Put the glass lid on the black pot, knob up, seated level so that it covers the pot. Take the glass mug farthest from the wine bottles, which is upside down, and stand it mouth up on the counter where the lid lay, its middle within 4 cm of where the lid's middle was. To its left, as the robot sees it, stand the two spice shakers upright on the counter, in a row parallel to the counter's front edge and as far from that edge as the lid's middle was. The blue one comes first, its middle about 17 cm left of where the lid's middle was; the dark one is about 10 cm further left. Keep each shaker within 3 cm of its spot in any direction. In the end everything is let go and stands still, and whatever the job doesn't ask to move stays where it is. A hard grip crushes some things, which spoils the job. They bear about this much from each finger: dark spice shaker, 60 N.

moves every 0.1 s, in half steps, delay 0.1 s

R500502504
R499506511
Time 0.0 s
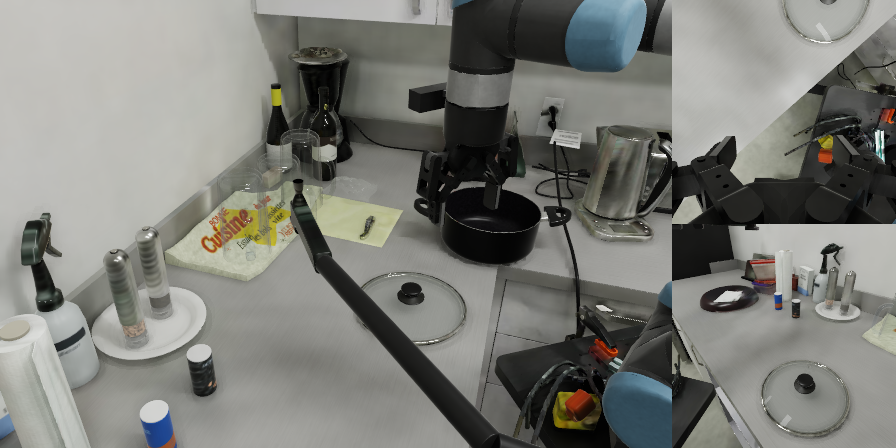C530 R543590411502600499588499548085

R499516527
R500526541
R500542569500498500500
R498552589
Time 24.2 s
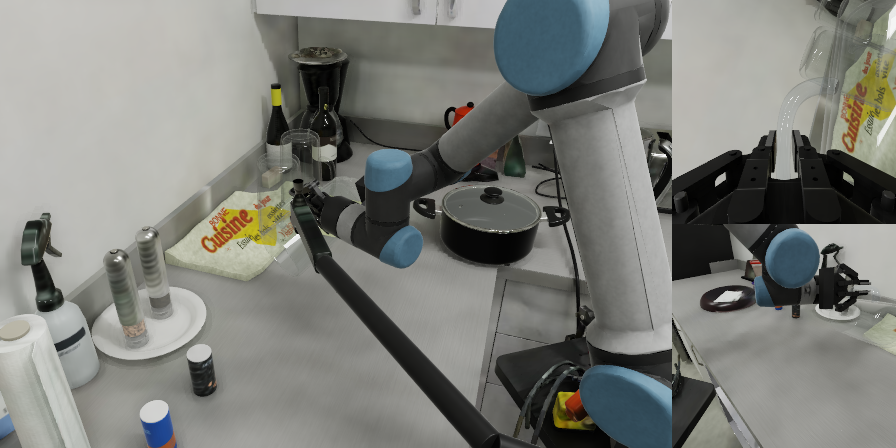C530 R481626500436504577523596514014

R643476503459546580490
R648482499464548583490
R655496487470546586490
R653506481474546586490
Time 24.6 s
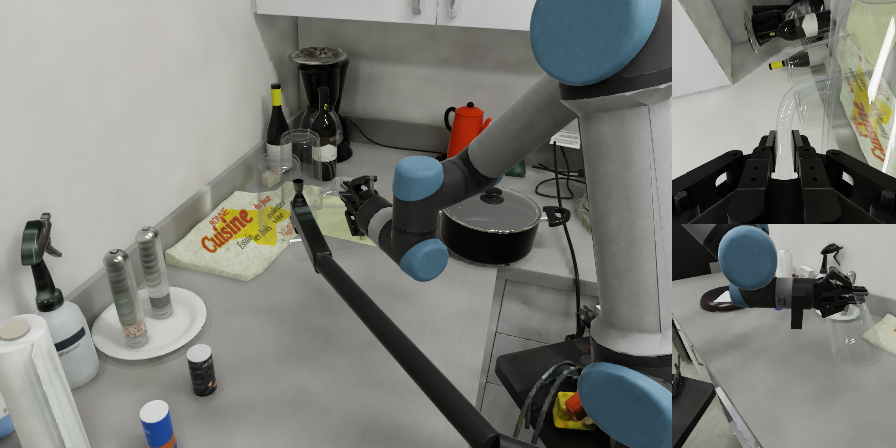C530 R507624500460502592474596487013

R652520467482544589490
R649530460487546592490
R642542447495544594490
R634548442500544594490
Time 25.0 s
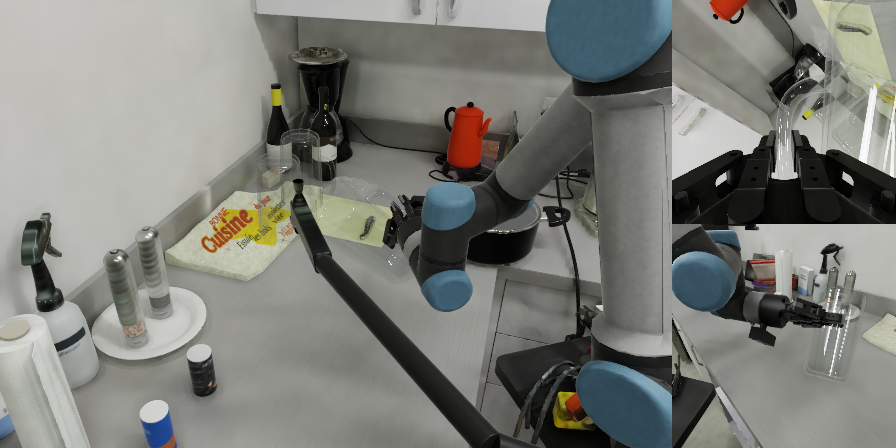C530 R534630494488500599425566491013

R617558435506540586490
R603564436510540584490
R574570446513532567490
R555570455512526555490
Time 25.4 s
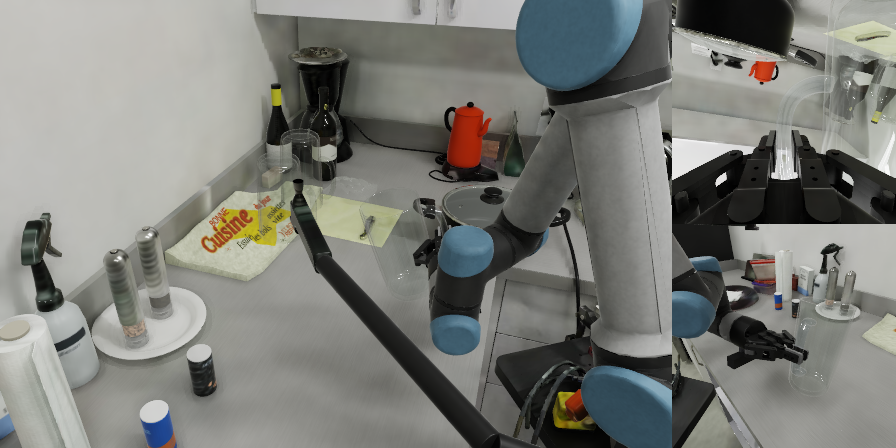C530 R556641483515498599403518515013

R529562473507514532490
R516554484505508519490
R503538495503502506490
R499528497
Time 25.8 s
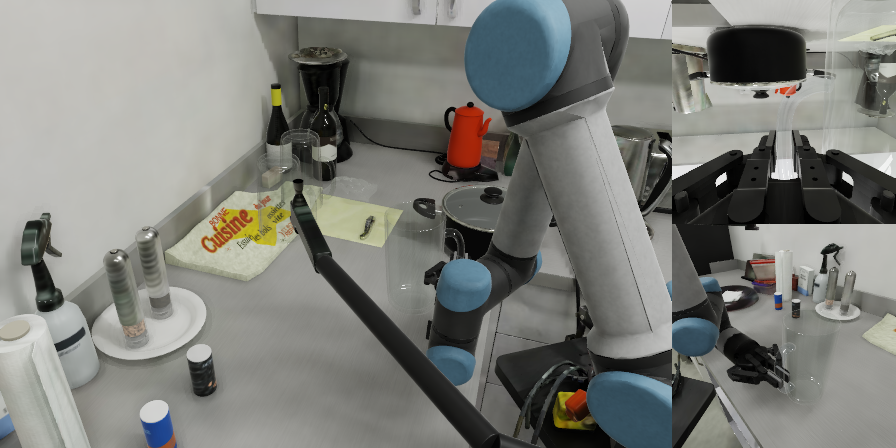C530 R562653478525497597403498525013

R497514501
R497508501
R496502502
hold
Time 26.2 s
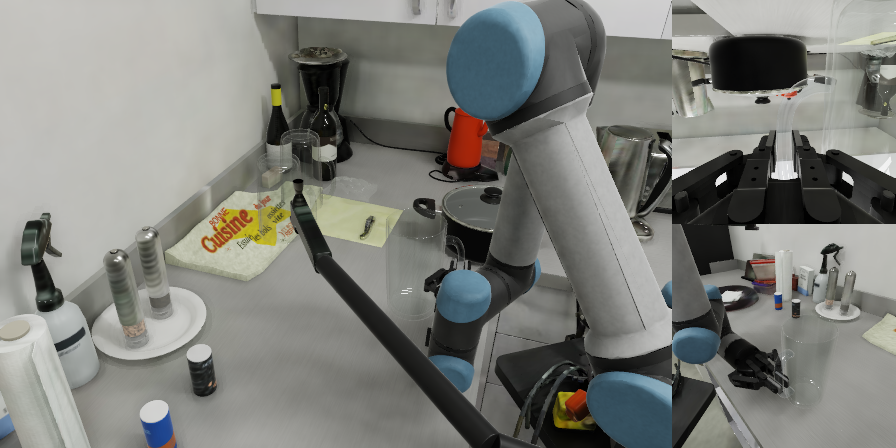C530 R562656478525497597403497525013

hold
hold
hold
R498500499501498503514
R498500499499498502513
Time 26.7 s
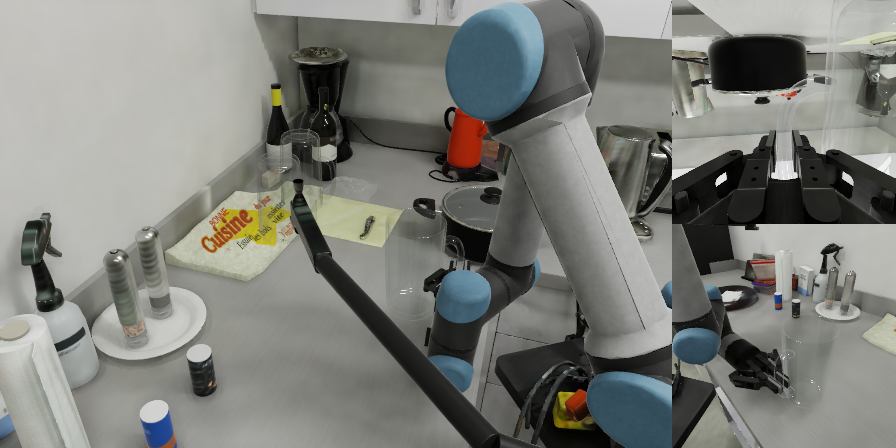C530 R562656478525497597403497525013

R498500499500500500513
R500498500500500500505
hold
hold
